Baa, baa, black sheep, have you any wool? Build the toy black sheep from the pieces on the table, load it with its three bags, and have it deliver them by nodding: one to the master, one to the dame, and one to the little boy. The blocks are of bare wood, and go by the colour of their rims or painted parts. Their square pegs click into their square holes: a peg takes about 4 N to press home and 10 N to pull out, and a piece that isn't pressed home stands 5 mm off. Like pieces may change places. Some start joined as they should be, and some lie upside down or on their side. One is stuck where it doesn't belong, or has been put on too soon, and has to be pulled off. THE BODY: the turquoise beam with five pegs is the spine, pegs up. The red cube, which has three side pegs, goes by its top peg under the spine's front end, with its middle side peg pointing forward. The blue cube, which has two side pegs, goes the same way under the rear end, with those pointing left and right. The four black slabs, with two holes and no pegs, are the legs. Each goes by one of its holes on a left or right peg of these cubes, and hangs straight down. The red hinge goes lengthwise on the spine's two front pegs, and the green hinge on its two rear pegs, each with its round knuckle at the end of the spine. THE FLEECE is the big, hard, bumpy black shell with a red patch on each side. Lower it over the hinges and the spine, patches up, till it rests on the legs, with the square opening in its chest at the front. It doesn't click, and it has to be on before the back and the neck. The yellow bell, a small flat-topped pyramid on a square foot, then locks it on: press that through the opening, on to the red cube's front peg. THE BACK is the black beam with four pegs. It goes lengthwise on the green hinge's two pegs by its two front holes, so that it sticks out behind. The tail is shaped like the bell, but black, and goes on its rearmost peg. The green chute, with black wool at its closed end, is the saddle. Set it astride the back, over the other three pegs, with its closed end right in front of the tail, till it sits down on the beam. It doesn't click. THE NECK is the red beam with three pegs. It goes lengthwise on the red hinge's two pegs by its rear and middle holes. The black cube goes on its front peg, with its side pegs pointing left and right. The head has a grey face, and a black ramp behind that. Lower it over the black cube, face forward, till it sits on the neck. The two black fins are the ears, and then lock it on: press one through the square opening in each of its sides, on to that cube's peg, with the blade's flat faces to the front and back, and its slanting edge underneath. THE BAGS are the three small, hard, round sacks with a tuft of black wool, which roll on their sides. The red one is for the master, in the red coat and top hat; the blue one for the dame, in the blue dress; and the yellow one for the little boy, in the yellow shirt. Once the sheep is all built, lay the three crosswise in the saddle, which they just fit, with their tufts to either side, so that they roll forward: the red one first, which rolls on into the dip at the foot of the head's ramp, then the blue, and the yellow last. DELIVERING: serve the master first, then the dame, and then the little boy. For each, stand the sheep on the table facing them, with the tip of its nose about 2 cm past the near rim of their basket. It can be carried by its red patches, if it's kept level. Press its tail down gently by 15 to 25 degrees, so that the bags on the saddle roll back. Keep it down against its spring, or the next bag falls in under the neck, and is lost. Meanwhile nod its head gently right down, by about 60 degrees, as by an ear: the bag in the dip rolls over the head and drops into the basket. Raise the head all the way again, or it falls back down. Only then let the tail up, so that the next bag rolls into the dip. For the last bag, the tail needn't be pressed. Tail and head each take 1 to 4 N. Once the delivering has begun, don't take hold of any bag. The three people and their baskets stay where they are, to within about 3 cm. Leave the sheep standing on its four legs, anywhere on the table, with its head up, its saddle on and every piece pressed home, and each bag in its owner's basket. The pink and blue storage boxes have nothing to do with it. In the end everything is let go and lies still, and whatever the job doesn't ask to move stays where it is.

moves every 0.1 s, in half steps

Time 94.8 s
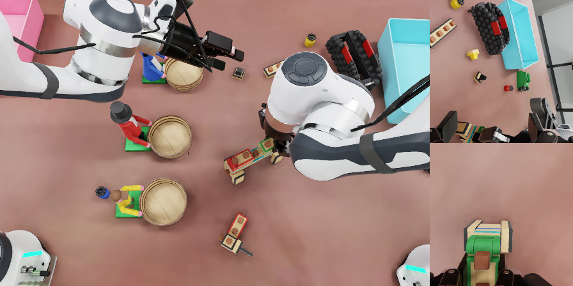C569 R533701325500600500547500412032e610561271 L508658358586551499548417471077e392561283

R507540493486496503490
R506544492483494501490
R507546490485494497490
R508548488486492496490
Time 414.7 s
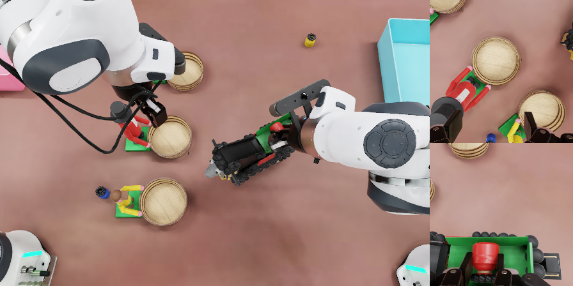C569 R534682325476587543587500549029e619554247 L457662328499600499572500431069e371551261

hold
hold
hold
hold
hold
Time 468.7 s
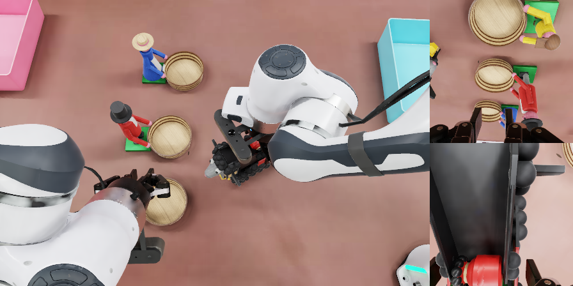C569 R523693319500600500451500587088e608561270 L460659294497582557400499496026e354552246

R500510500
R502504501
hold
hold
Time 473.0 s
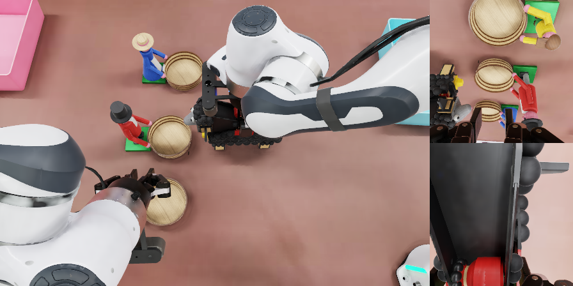C569 R514691337501600499497501600073e602569282 L460659294497582557400499496026e355552246

R479494517
R480490516
R480488516
R481484514
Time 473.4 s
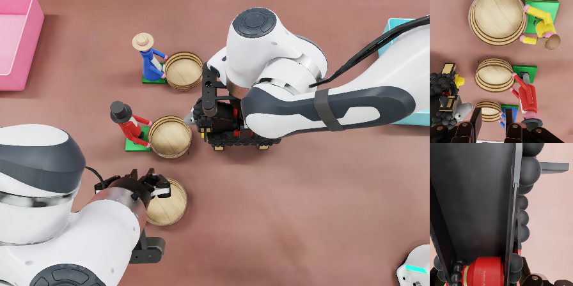C569 R514693337501600499498501600073e601569282 L460659294497582557400499496026e355552246

R481480514
R481478514
R483478515
R484480513
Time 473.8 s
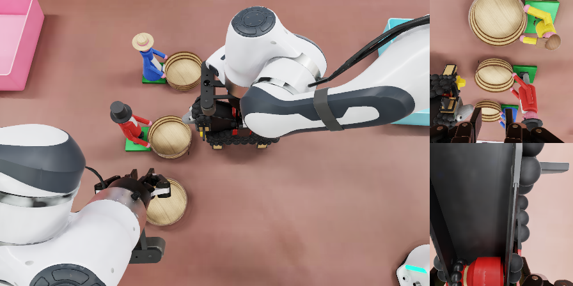C569 R513692338500600500498500600073e601569282 L460659294497582557400499496026e355552246

R489486509
R496492507
hold
R506500499
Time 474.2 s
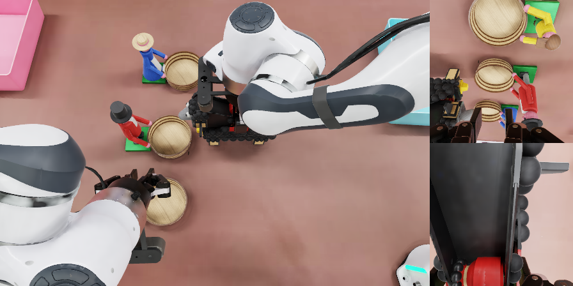C569 R511690339499600501498499600073e601569282 L460659294497582557400499496026e355552246

R504502498
R505502496
R503502495
R502502497
hold
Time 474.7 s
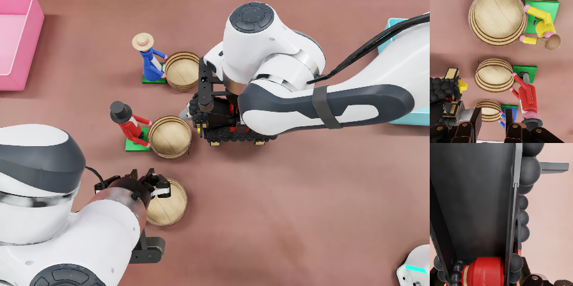C569 R511690339500600501498499600073e601570282 L460659294497582557400499496026e355552246

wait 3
R501506498
R503512499
R503516499
R503520499
R502520501
R502518501
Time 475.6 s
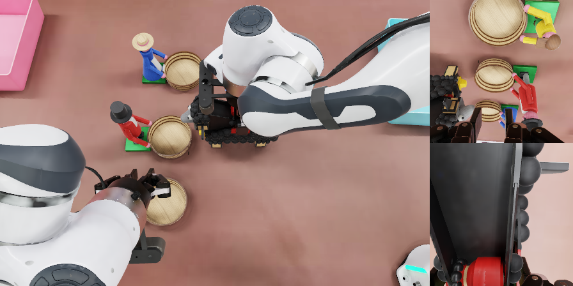C569 R512693338501600500498500600073e601570283 L460659294497582557400499496026e355552246

R499516502
R496514502
R496512502
R496512502
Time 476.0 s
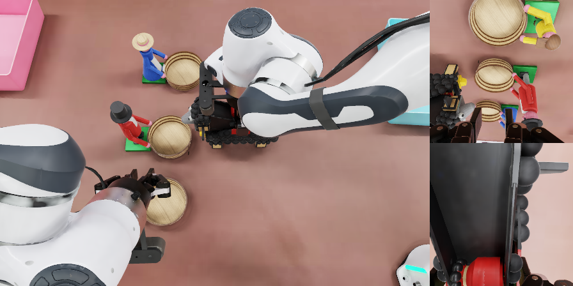C569 R512694339501600500498500600073e600571284 L460659294497582557400499496026e355552246

R496516502
R497518501
R497518501
R497518501
R497518501
R497518501
R500518500
R500516500
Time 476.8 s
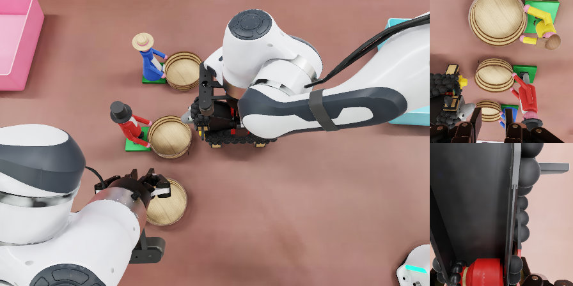C569 R512694339501600500498500600073e600571284 L460659294497582557400499496026e355552246

R500514500
R500514500
R500506500
R500498500
R500498500500500500515 L509506511503500499500
R500498500500500500515 L522514522504500501500
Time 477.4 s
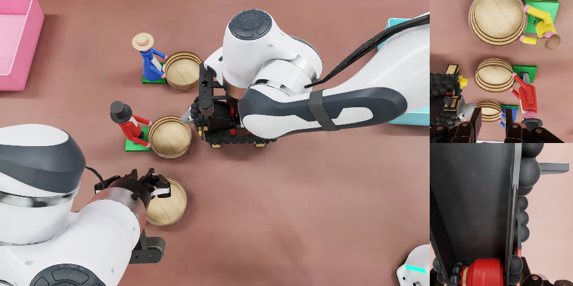C569 R512694339500600501498499600074e600571284 L460659294497582557400500496026e355552247

R500498500500500500515 L541528539512502501500
R500498500500500500512 L561544553514502500500
R507500497 L572556557516502501500
R508496496 L581566559513500502500
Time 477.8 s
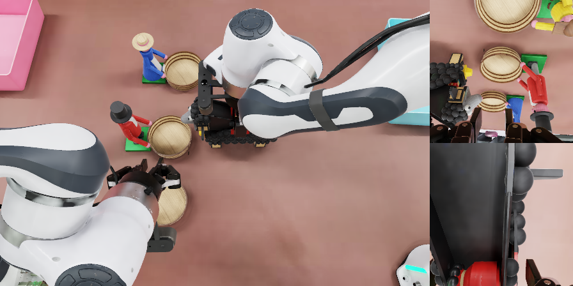C569 R511694339499600501498499600088e600571284 L466662301498577564400500497026e364551248

R508490496 L584568561513500502500
R508486496 L587566560513500502500
R509484494 L572554547511500502500
R509472494 L570554546511502502500
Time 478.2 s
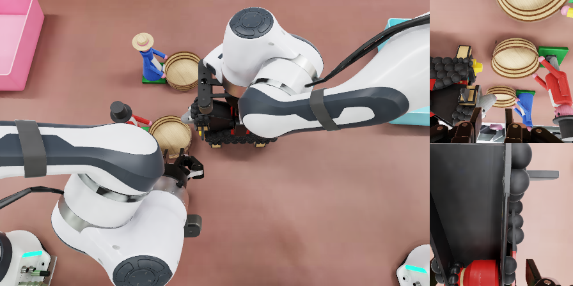C569 R511693340499600502498498600088e600570283 L475669309497572569400500496026e381552253

R510460492 L569552551513502502500
R508452491 L571550556516502501500
R507432490 L561546553513500502500
R504416486494500501500 L553544547511500502500
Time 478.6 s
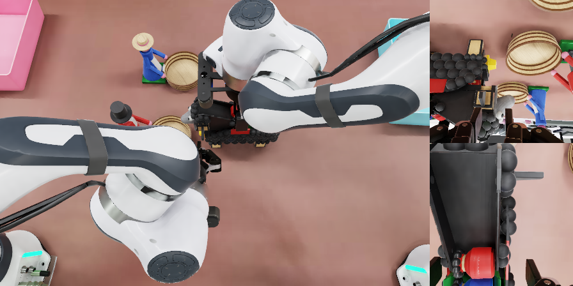C569 R511686341500600504499496600088e602568281 L484675315498567574400500497026e393555257

R502424482493500503500 L539534535508500503500
R519422479491500506464 L524522525506500502500
R536424478489498509464 L512512518
R549424480489496509465 L506506513
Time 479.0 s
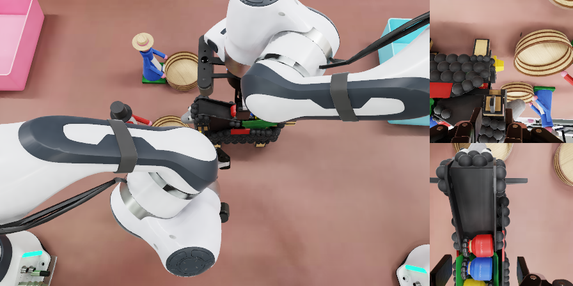C569 R512674342497600505500495600063e605564275 L488678318497566575400500497026e399557260

R575440480491496511481 L502504511
R595458476491496511500 L501504510
R605474471491496511500 L499506509
R611494473492496512500 L500508507
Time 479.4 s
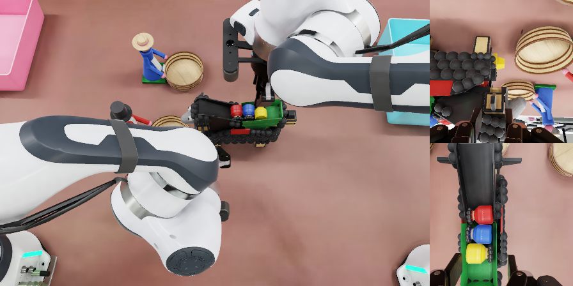C569 R523666342493600502500498600052e612559268 L488678319498565576400500497026e400557260

R610510475494496513500 L499506504
R605520479497496512500 L502504501
R578518480498498511500
R561528480498498511500
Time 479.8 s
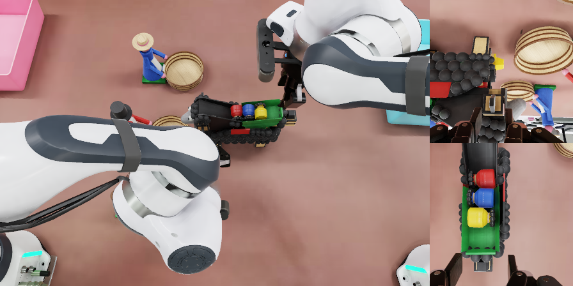C569 R537668342490599502500498600052e617556260 L488679319497565576400499497026e400558260

R545534479498498511500
R538538482496496509500
R535538483496496509500
R530532487496496509500
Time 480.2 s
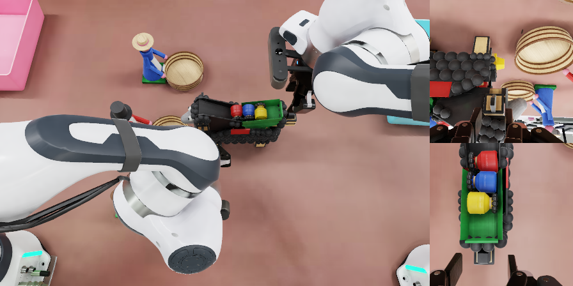C569 R542673341488599502499498600052e618556259 L488678319497565576400500497026e400558260

R525522488496498509500
R520518487497498508500
R516514487497498508500
R516514487497498508500
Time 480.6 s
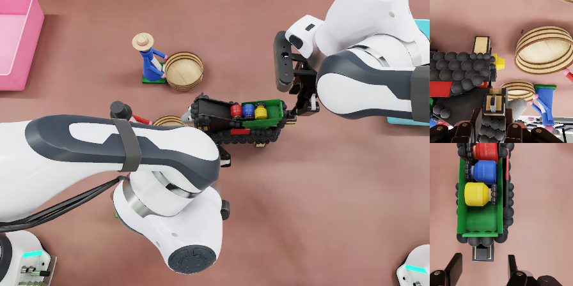C569 R544676341486599501500499600052e619556259 L488678319497565576400500497026e400558260

R516516487497498508500
R518518488497498508500
R515512488497498508500
R511508488498498506500
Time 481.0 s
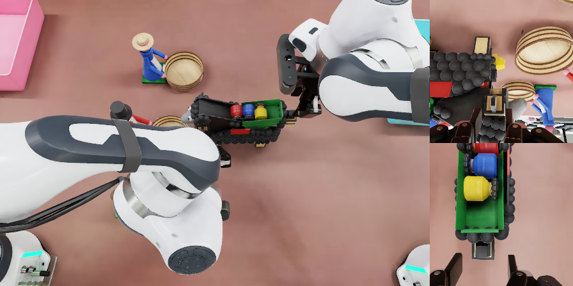C569 R546678341485599501500499600052e619556259 L488678319498565576400500497026e400558260

R508504488498498506500
R505502489498496506500
R506500487497496505500
R506500487497498505500
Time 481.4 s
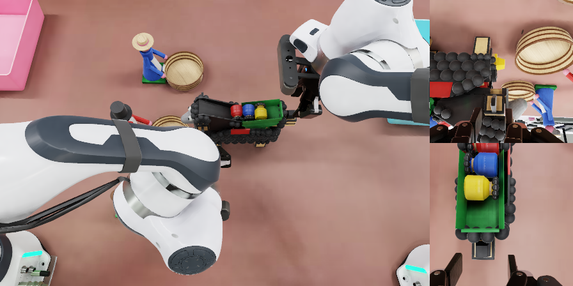C569 R546679341484599501499499600052e619556259 L488678319498565576400500497026e400558260

R505500489
R506498492
R502498494
R498498496
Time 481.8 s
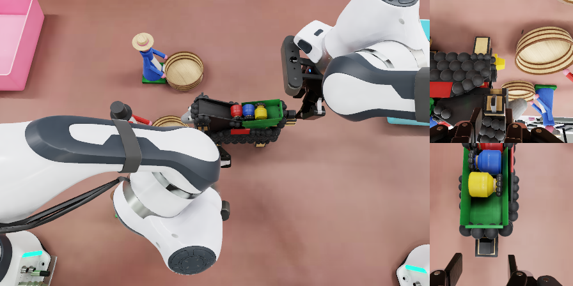C569 R547678340483599500499500600052e619555258 L488678319498565576400500497026e400558260

R497500498
hold
hold
hold
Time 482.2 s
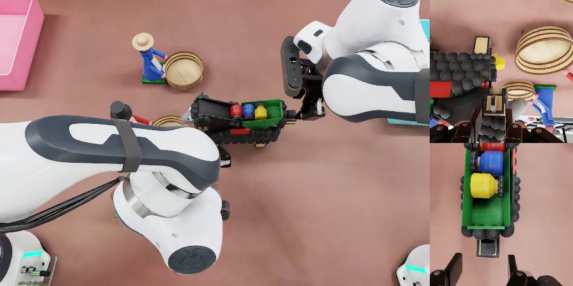C569 R547678339483599500499500600052e619555257 L488678319497565576400500497026e400558260

hold
R496522499 L503500502
R493544500 L506502506500502500500
R488562499 L506514521
R484578502 L507526533
R483566503 L506540545
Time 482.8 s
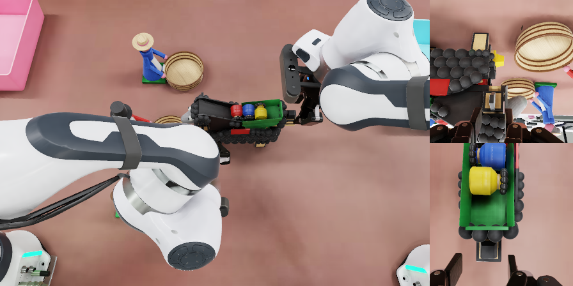C569 R547684339483598501499499600052e619556260 L488679322497564577400499497026e401558261

R484548506 L508552549
R486530507 L511550541
R487516508 L513540530
R487510508 L516530520
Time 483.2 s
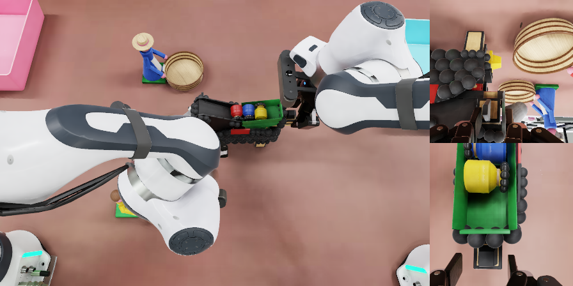C569 R546688339482598500499500600052e617557263 L487683327497564577400498497026e404559263

R487510508 L518520512
R487510508 L516516508
R488510507501498498493 L516514508
R490510508501498498493 L514514507
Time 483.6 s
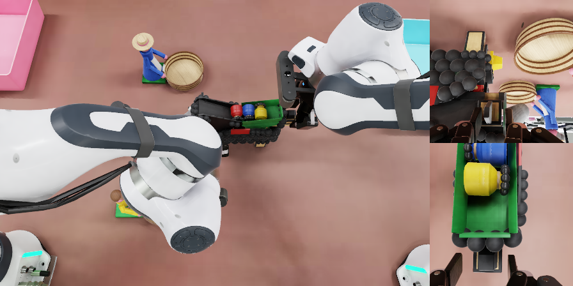C569 R545689339482598500499500600049e617557264 L487684327497564577400498497026e405560263

R493506507501498498493 L514514507497502498493
R497504508 L514514507497502498493
R501500506498502499460 L510514507497502498494
R503498502500502500460 L507512504
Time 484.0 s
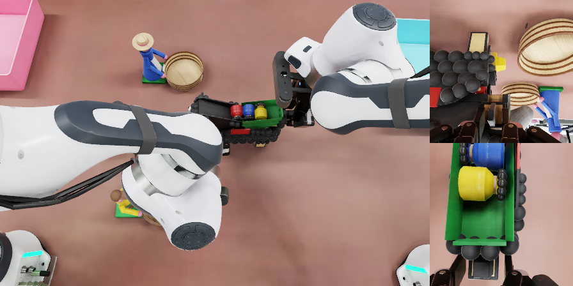C569 R544690340482598500498500600038e616558266 L488685328498565576400499498019e405560264

R504498501500500500460 L504506501498500499481
R504498498500500500469 L504502498500500500481
R504498498500500500470 L502496497500500500482
R504498498500500500470 L499496497500500500494
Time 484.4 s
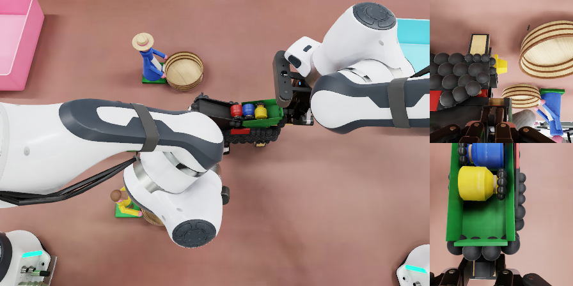C569 R544690340482598500498500600031e616558266 L489686329498565576400500498006e406561265

R504498498 L499496497502500501494
R504498498 L499496497502500501494
R504498498 L499496497
R504498498 L499496497
R504498498 L499496497
R504498498 L498496499
R504498498499500502490 L498496499
R506500499499500504490 L500496500
R507504497499500512490 L500496500
R508508498500500519490 L499496502
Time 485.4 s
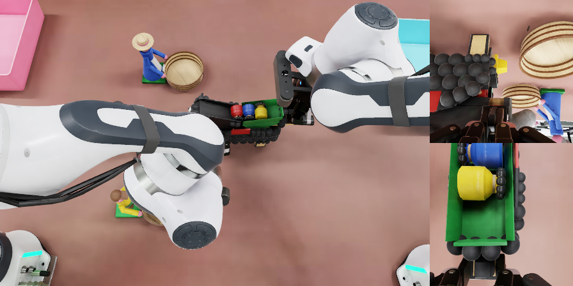C569 R545690340480598499498500600031e616558266 L489686328498565576400499498006e406561265

R509512497500500526490 L499496502
R511516498501500532490 L499496502
R509516497502500533490 L499496502
R509518497502502533490 L499496502
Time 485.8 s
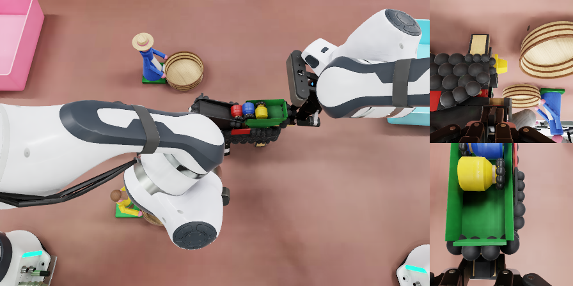C569 R546692340465594498498501600031e617558266 L489686328498565576400499498006e406561265

R507512497502502523490
R505512496502500523490
R504514498502500523490
R504516498502500523490
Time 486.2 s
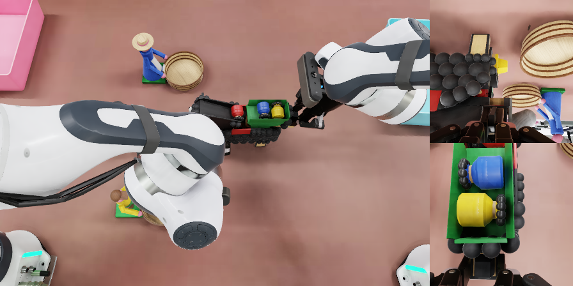C569 R546694340454589499498500600031e618558266 L489686328498565576400500498006e406561265

R503516499500502519490
R501514498500500514490
R501512498499500512490
R501510498500500507490
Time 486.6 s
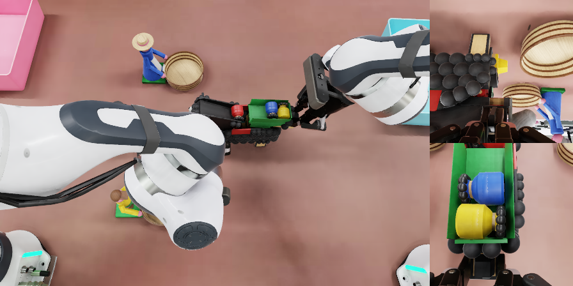C569 R546695340449586499498500600031e618558268 L489686328498565576400499498006e406561265

R501508498
R501508498
R501508498
R501508498
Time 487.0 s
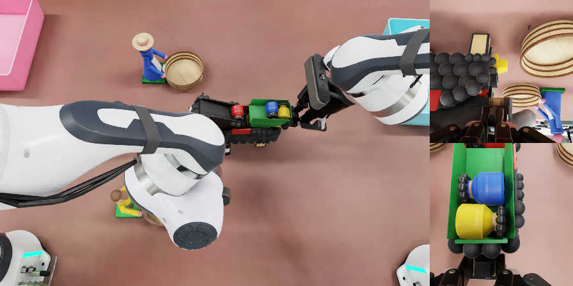C569 R546695340448585499498500600031e618558268 L489686328498565576400499498006e406561265

R501506498
R501506498
R500504500
hold
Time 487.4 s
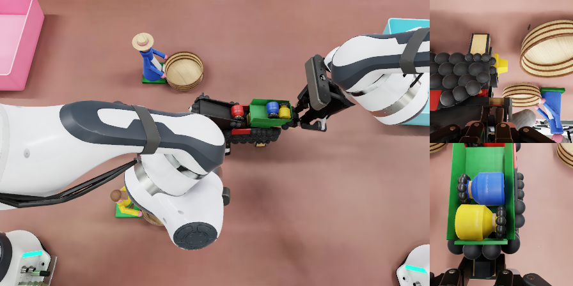C569 R546695340447585499498500600031e618558268 L489686328498565576400500498006e406561265

hold
L496500499499500494495
L494502501498500492495
L490504501499500480494
L486508500499500468494
L482510498499502458495
L482510495499502451494
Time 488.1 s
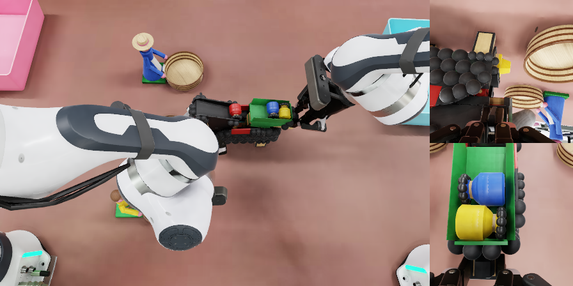C569 R546696340447585499498500600031e618558269 L488687329506563578401513497006e404560265

L482512495497502447495
L482514495496502445494
L482516495493504445494
L484516494494504448494
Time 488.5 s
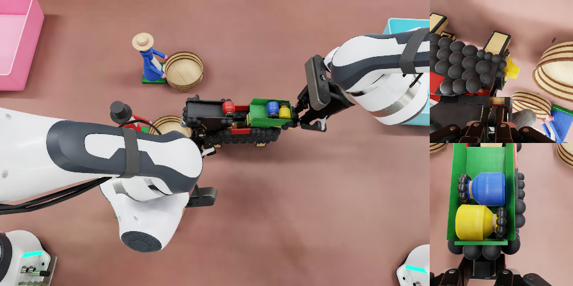C569 R546696340447585499498500600031e618558269 L485689329523557579408539499006e402559264

L484516494492504451494
L487516494491502456494
L489514495492502461494
L492514494493502467494
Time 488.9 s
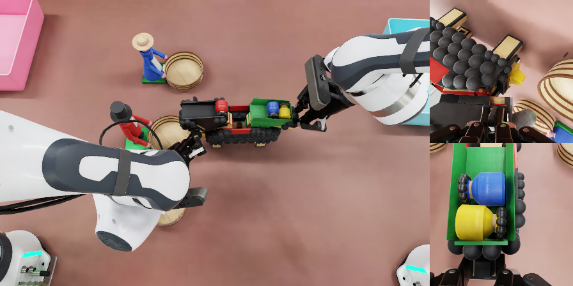C569 R546696340447585499498500600031e618558269 L484691329535552578418558499006e401559265

L492514494495502471494
L493514496496502473494
L493516496496502473494
L495516497496500473494
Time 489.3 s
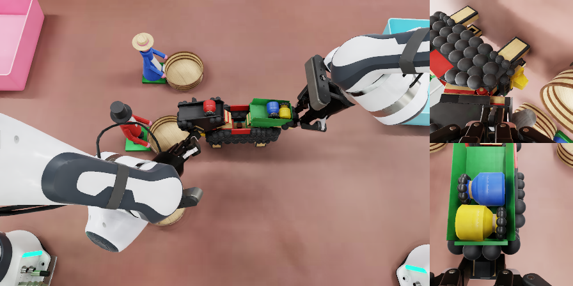C569 R546696340447585499498500600031e618558269 L483692329542547578426568499006e402559265

L496516495496500473494
L496518495496500473495
L496518495496502473494
L496518495496502473494
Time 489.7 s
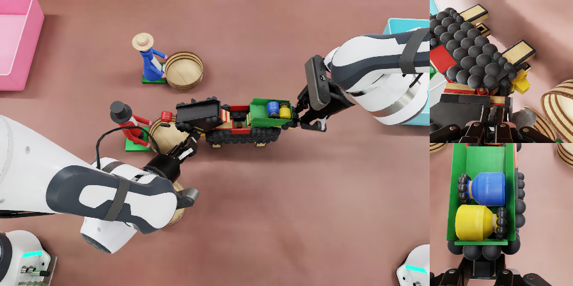C569 R546696340447585499498500600031e618558269 L482693329547541578435576499006e404560266

L498518496496502473494
L499518494496502473494
L499518494495502475494
L499516494497502476494
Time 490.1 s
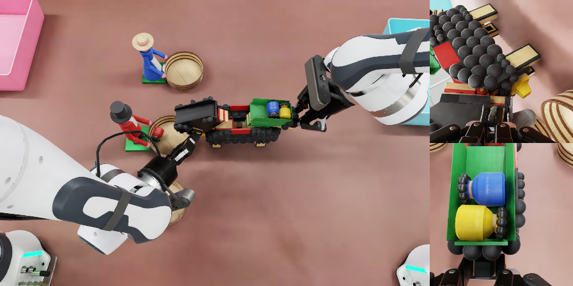C569 R546696340447585499498500600031e618558269 L482695329552535578445583500006e407562267

L499514494497502483494
L499512494495502489494
L499510494494502494494
L499508494496502495495
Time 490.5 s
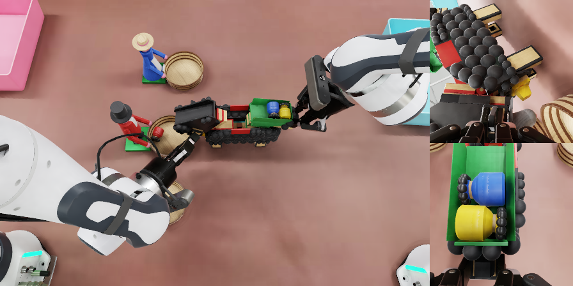C569 R546696340447585499498500600031e618558269 L482695329553533578448585500006e408563268

L499504494494502501494
L499502494494502508494
L501498496496502521494
L502492494495502533494
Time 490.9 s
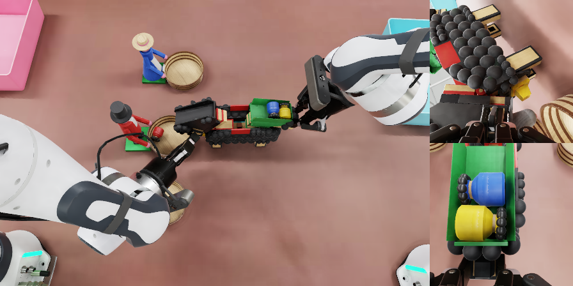C569 R546696340447585499498500600031e618558269 L482696329553534578446584500006e408562268

L502484494493500546494
L503478495493498553494
L503476495493500558494
L505476496493500558494
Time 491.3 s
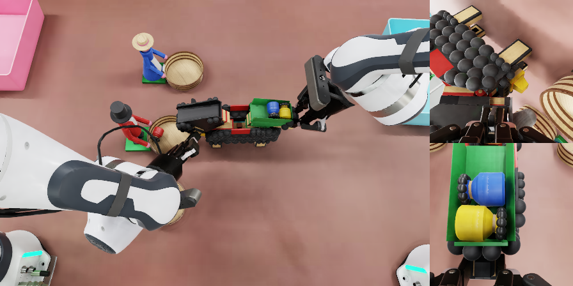C569 R546696340447585499498500600031e618558269 L483693329543546578427568500006e403560266

L506478494493500558494
L508478496493500558494
L508480496494500556494
L511480495492500555494
